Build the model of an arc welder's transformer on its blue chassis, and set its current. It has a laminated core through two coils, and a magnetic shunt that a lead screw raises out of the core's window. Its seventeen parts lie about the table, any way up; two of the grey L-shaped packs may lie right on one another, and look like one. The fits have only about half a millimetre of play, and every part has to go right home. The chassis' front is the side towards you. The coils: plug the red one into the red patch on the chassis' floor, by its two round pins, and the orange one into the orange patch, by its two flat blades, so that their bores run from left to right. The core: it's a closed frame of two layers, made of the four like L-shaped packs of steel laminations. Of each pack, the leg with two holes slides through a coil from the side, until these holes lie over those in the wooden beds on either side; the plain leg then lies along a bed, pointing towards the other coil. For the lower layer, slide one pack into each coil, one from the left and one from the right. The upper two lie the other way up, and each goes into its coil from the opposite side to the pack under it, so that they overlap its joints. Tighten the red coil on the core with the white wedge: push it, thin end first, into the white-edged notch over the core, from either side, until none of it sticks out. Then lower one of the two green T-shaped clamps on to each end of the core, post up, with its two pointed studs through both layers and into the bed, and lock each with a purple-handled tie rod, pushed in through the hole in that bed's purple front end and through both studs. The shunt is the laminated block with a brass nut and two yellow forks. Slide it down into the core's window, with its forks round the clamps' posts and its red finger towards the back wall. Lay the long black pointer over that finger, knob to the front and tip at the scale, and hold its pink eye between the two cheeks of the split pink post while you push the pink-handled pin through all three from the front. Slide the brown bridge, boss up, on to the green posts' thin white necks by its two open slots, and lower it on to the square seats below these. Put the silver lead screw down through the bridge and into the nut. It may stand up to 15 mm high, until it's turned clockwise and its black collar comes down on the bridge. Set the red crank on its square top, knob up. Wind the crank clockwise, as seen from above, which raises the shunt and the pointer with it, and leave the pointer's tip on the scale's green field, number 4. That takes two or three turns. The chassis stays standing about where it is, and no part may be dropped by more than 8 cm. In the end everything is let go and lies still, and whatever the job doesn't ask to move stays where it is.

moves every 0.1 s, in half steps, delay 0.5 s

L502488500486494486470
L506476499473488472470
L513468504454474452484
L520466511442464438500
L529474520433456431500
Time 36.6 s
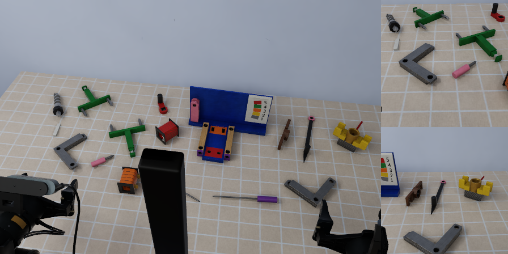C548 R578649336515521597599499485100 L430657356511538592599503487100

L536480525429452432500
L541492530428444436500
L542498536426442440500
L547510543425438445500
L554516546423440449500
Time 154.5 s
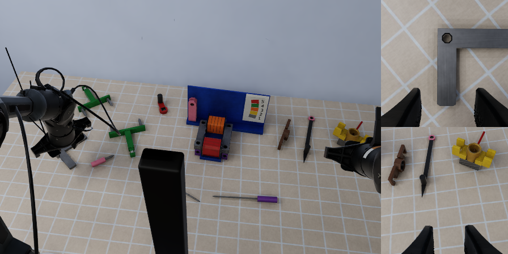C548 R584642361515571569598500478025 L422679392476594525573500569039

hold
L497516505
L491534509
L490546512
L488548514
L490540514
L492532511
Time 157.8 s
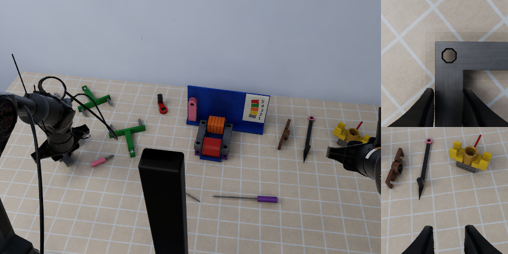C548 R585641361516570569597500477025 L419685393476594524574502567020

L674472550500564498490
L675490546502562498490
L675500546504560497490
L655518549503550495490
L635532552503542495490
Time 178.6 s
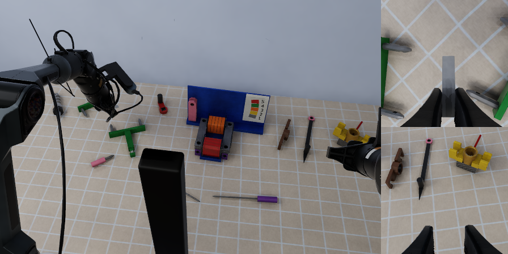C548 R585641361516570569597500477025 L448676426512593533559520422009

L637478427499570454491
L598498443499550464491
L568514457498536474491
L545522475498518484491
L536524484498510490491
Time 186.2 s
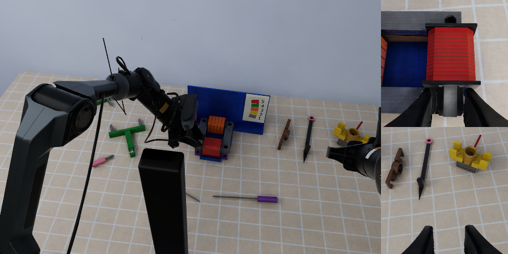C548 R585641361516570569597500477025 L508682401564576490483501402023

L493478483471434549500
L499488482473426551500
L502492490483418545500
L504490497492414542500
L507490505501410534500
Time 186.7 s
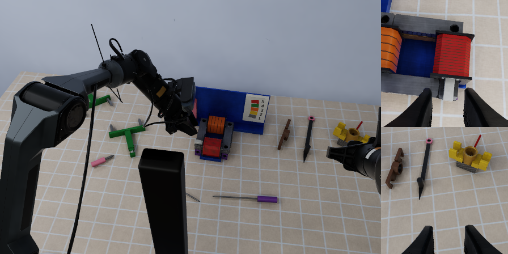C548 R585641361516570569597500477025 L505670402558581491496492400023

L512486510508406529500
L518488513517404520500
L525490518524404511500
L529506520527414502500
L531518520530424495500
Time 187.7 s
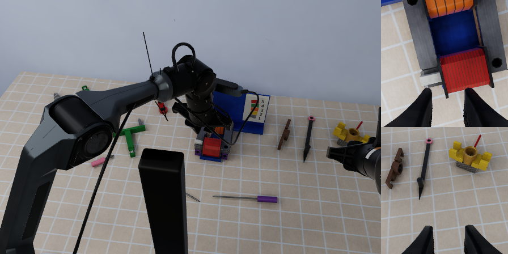C548 R585641361516570569597500477025 L512670399510596525593499464023

L499496508
L499496508
L499498508
L499498506
hold
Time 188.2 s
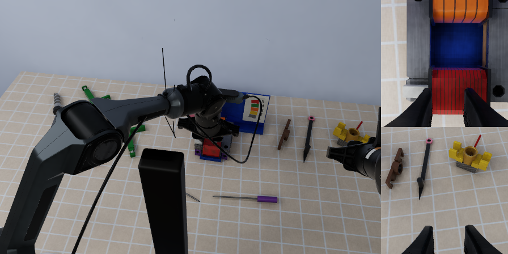C548 R585641361516570569597500477025 L514677400506594533598499483023

hold
hold
hold
hold
hold
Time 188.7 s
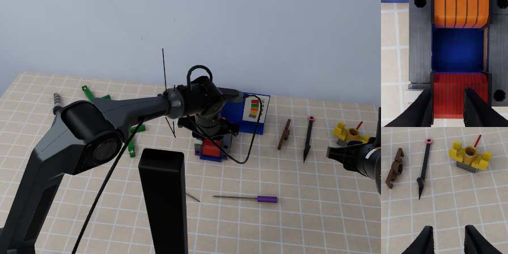C548 R585641361516570569597500477025 L514677401506594535598500482023

hold
L502498500500500500540
L502498502500500500540
L502498502500500500540
L502498502500500500532
L502498502500500500519
L500498500500500500506
hold
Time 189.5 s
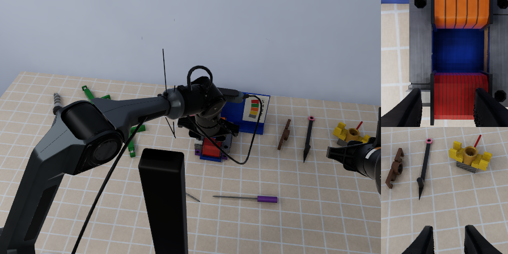C548 R585641361516570569597500477025 L514677401506594535598501482048

hold
L498510500
L500520500
L500528502
L500534502
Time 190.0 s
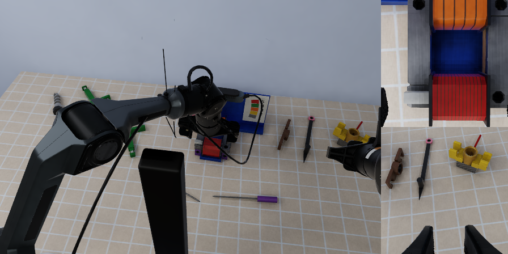C548 R585641361516570569597500477025 L514677401506593535598500482089

L500526502
L500516502
L498508500
L498504500
L498504500
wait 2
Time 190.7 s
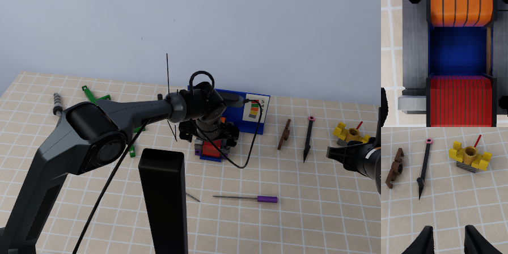C548 R585641361516570569597500477025 L514681401506594535598501481089

L504500499500500500460
L508498499500500500460
L510498498500500500467
L506502501500500500486
L504502501500498502492
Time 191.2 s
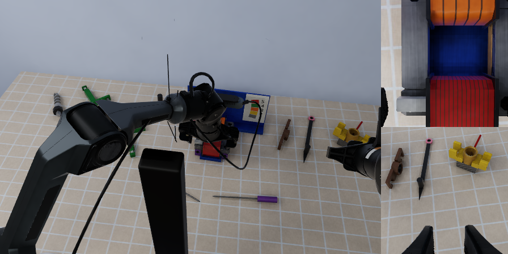C548 R585641361516570569597500477025 L514682401506594535598501481089

L506502501500498502492
L505502503500498502492
L505502503
L503502504
L503502504
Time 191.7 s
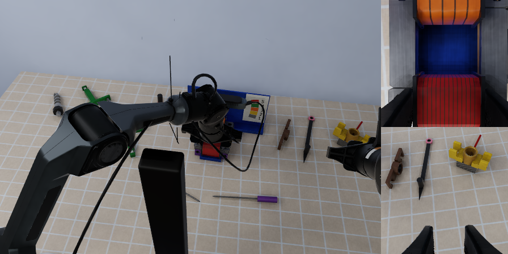C548 R585641361516570569597500477025 L516682401507593535598500481050

L505502503
L504502501
L502502502
L503502504
L502502502500500498488
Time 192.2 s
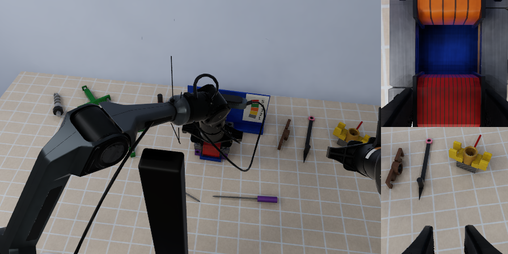C548 R585641361516570569597500477025 L516682401506593535598501482050

hold
hold
hold
hold
hold
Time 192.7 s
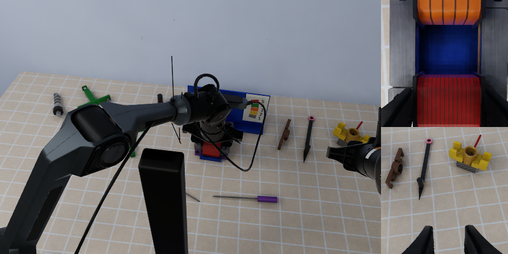C548 R585641361516570569597500477025 L516682401505593535598501482050

hold
L503502504
L502502502
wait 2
L503502504
hold
L502500502500500498515
L500500500500500500515
L500500500500500500510
hold
L495472497
L495446497
L470422517498494500500
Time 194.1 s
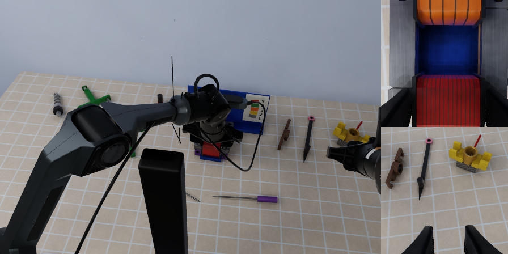C548 R585641361516570569597500477025 L517682401506593535598501482058

L445404535498486500500
L404408559498476500500
L372420574498470500500
L352440575496466501500
L345452570494466501500
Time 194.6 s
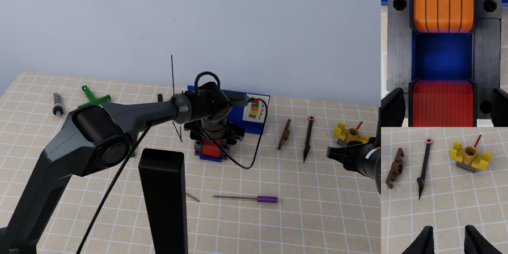C548 R585641361516570569597500477025 L517679402506593536598500482063

L341464559494464499500
L340470551494464499500
L336478539496464499500
L333486530494464499500
L331496522494464499500
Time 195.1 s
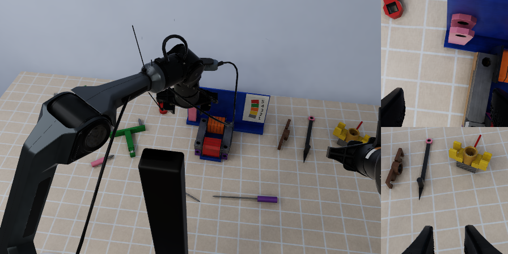C548 R585641361516570569597500477025 L496666417499593537600501501063

L333500517496464499500
L337512509497466496500
L341522504499468496500
L373542503499474496500
L403558503499480496500
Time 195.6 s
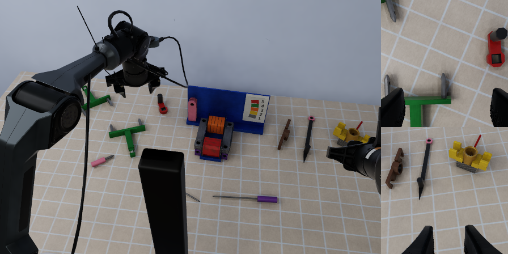C548 R585641361516570569597500477025 L462663429489594533596501528063

L444562506499490496500
L475566508
L492542501
L499520496
L501504494
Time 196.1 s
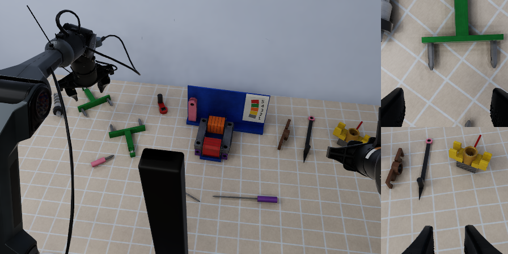C548 R585641361516570569597500477025 L429669433482594529586501551063

L501500492
L501500492
L501500492
L501500492
L499500494
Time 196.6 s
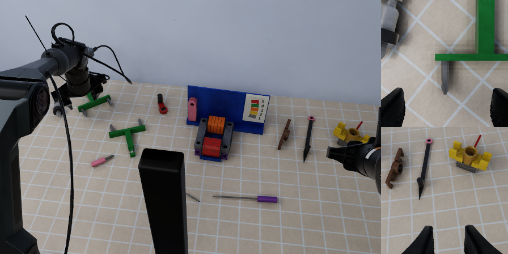C548 R585641361516570569597500477025 L425678435482594529585500553063

L499498496
L500494498
L500496498
L500496498
L500496498
L500496498
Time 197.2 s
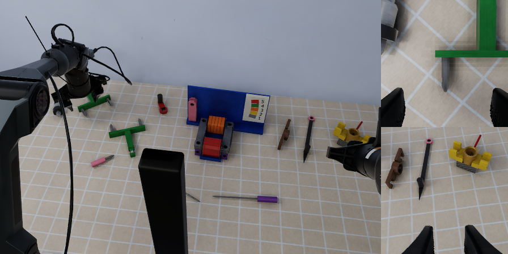C548 R585641361516570569597500477025 L425679434483595528585500553063

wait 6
L500502502500500500463
L501504504500500500463
L499512504500500500478
L497522509
L496530511
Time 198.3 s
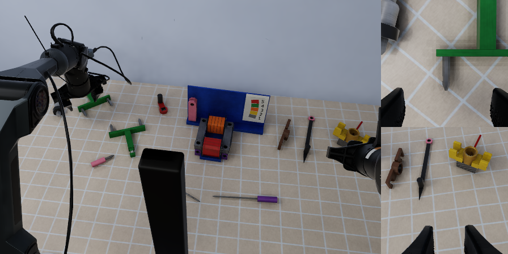C548 R585641361516570569597500477025 L425678434483595528585500553063

L494538513
L494540515
L494540515
L494542515
L494542517
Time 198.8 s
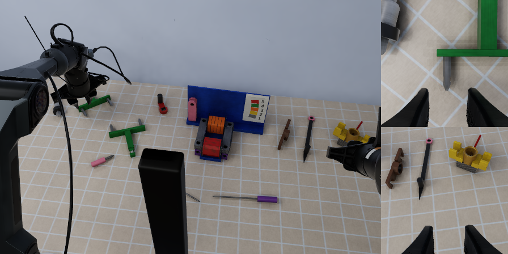C548 R585641361516570569597500477025 L425679433483595527585500553028

L494544517
L494542517
L496530517
L496516517
L498508514
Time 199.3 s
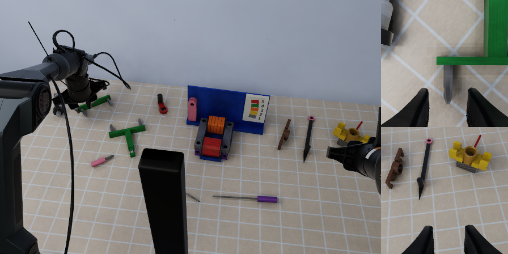C548 R585641361516570569597500477025 L424685435483595527585500553028

L498504514
L500504514
L500504512
L500504510
L499504506
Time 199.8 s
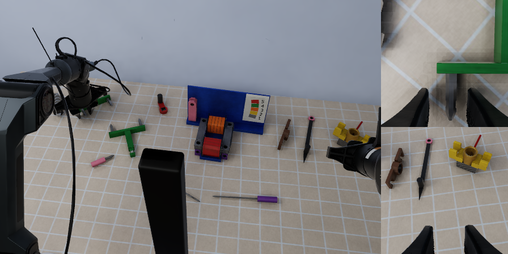C548 R585641361516570569597500477025 L423691435484595526585500553028

L499502504
hold
hold
hold
L500500500500500502472
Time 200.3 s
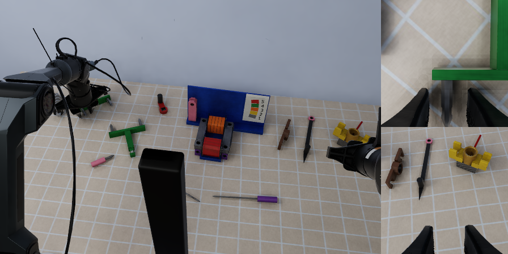C548 R585641361516570569597500477025 L423691437484595527585499553028

L500500498500500502472
L500500498500500500487
L502500500500498500492
L502500500500498500492
L504500497500498500492
hold
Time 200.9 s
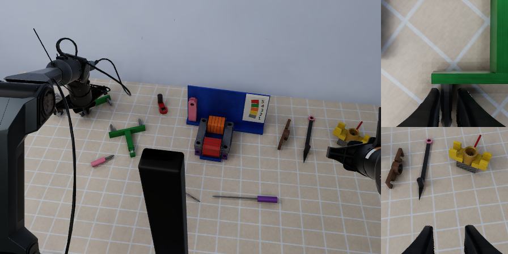C548 R585641361516570569597500477025 L423691437483595528585500552010

hold
hold
hold
R469490507507490505511 L500474500
R439482513513482508511 L500448500
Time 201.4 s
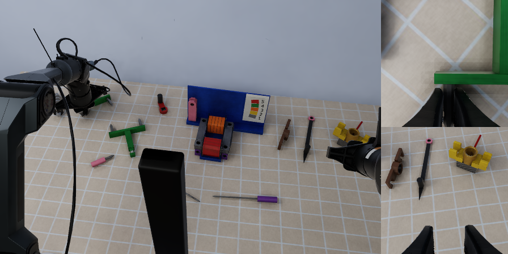C548 R585641361516570569597500477025 L422691437483595528585500553008

R393472514523470517505 L500406510513514508492
R364468511530462522500 L504368524529528516492
R346468499533458529500 L521346531549554529492
R340468488534458535500 L537344533561574539492
R344468469533458542500 L569358518565588541492
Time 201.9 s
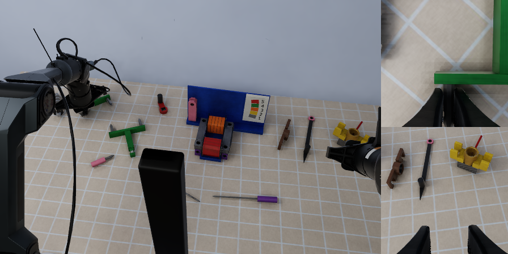C548 R583641361514569571598501479033 L422691437482595527584501554008

R348468456531458546500 L593370502565596539492
R355470437528458550500 L622390475562598533492
R363472422525458555500 L638404453557600530492
R381490409515460560500 L647424429552596522492
R396506401510462563500 L649436413545592517492
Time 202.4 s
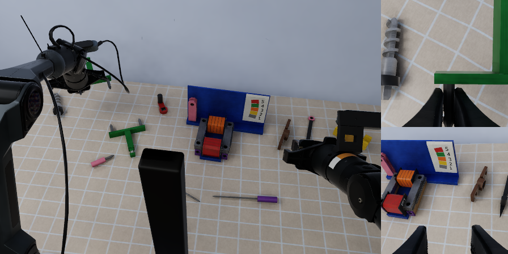C548 R554635362481554582598519510036 L425668440480582553596505528008

R439544443497482545500 L640450398540586510492
R478568487491500524500 L634460386535580507492
R489562524489508508500 L624470374533576503492
R483540533494504501500 L617476367530574499492
R483516523 L606482358526570496492
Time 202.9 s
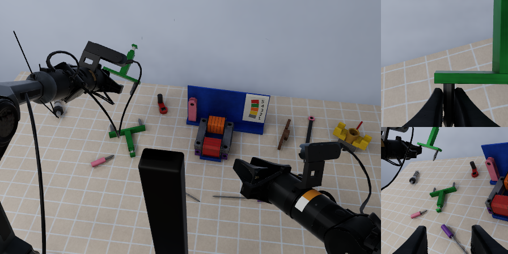C548 R525633346441526576577546544036 L449652431514556582590526466008

R488504512 L599486353523568492492
R491498505 L588490349521566491492
R494496503 L582494346519564489492
R494496503 L571500358515556490492
R494496503 L563506369513550490492
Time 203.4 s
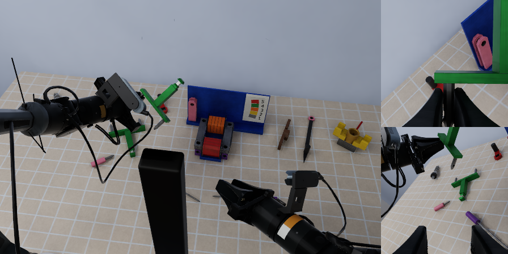C548 R519644345436522574569559542036 L474649406556542571559540430008

R496496503 L556508417509534493492
R498498500 L552510458507520493492
L533504489503508495492
L517498504
L507490509501498494492
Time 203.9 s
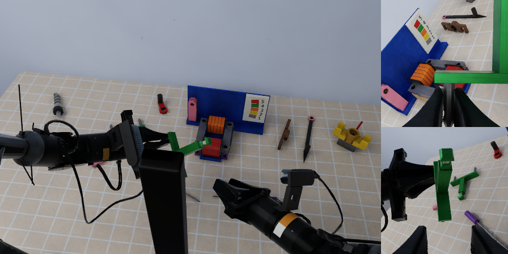C548 R518644345436522574569559542036 L491651375584534542525545414008

L507488509501498494492
L507488509501498494492
L507486509501498494492
L505488507
L503492504
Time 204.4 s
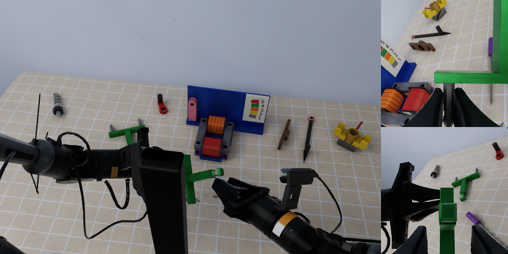C548 R517644346436522574569558543036 L498655366589533531513547413008

hold
hold
hold
hold
R484504517500502498500
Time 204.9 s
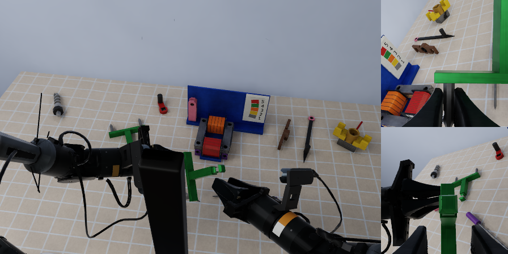C548 R517644346436522574569558543036 L499653367590531532515547413008

R471508535
R466506542502502498500
R467506537
R473504532
R476504530
R485502519
R493498509
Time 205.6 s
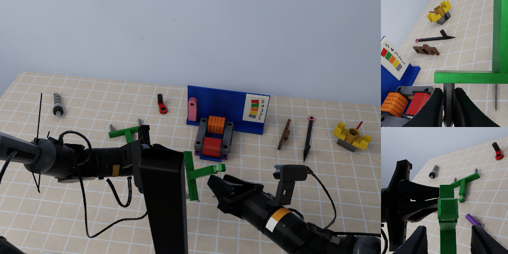C548 R515645349437523574570558542036 L499653367590531532515547413008

R498498502
hold
hold
R498498500500500500471
R500498500500500500471
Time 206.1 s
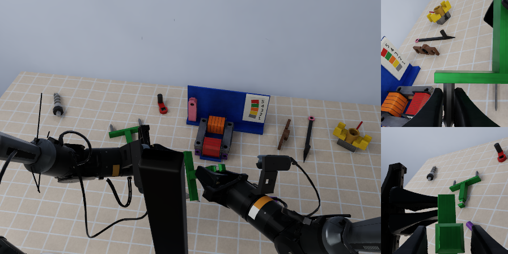C548 R510647355437523574570557542036 L499653367590531532515547413008

R500498500500500500485
R500500500500502500491
R500500500500502500491
R500500502500502500491
hold
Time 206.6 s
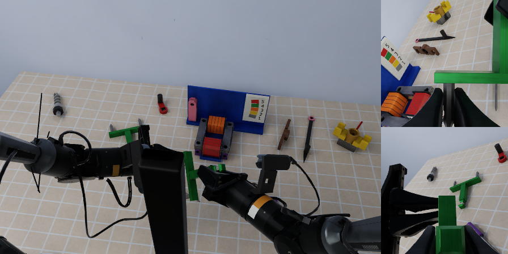C548 R509646355437523574570557542019 L499653367590531532515547413008

hold
hold
hold
L500500500500500500514
L500502500500500500514
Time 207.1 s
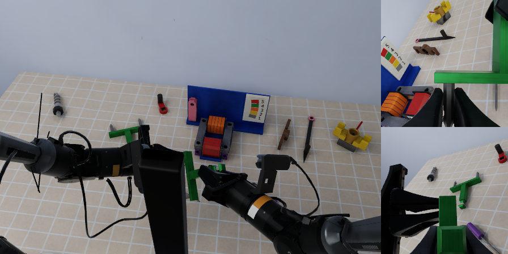C548 R509646355437523574570557542016 L499653367590530532515547413008

L500502500500500500510
L498504500
R498496498 L478498491
R500496498 L457492484
R500496498 L446490478
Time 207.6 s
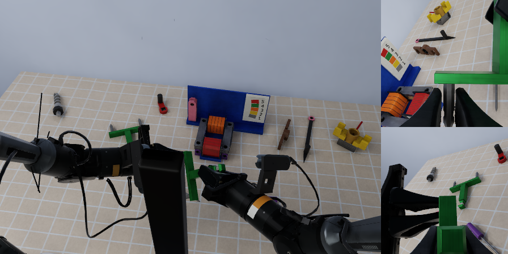C548 R509646355437523574571557542016 L499653367590530532515547413010

L447490474
L466496479
L482500487
L491504491
L495504493
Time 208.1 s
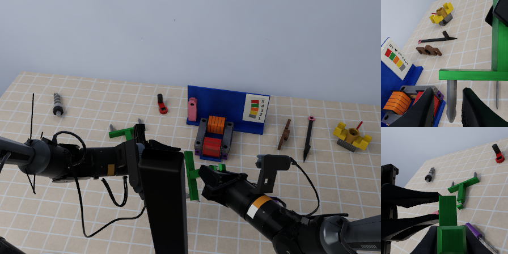C548 R510647355438523575571557541016 L496651366590529533516548414020

L495504493
L495504493
L495504495
L498502498
hold
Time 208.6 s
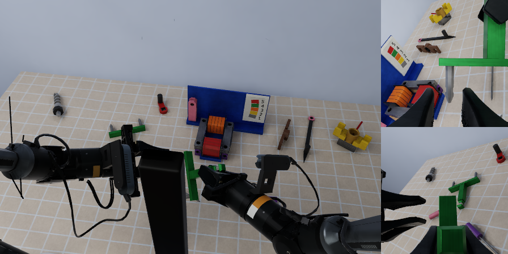C548 R509647355438523575571557542016 L491650364590529532515548413020

hold
hold
L477482512502492500500
L455464521506486497500
L430448559510466497500
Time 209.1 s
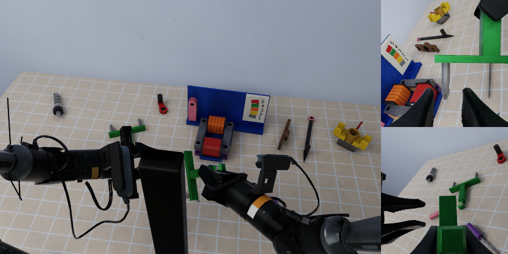C548 R509646355438523575571557542016 L491650363590530532515547413020

L417440592514448498500
L400438616512432500500
L386436629510420500500
L367438623504414497500
L353440613499410494500
R472496516493496495490 L337454587488404488500
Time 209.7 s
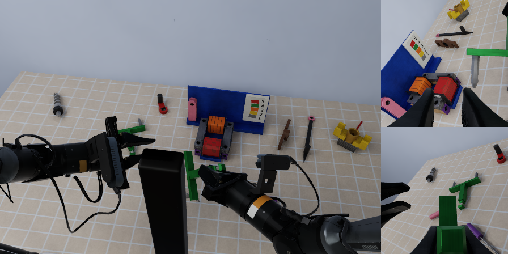C548 R509646355438523575571557542016 L483644369586527543526551418020

R444492531485490492490 L326466567477400483500
R408492561475486480490 L338500523455404472500
R389504580467484471490 L356528487440410463500
R403518604463490455490 L417556448428434452500
R425526619461498445490 L468568426425454447500
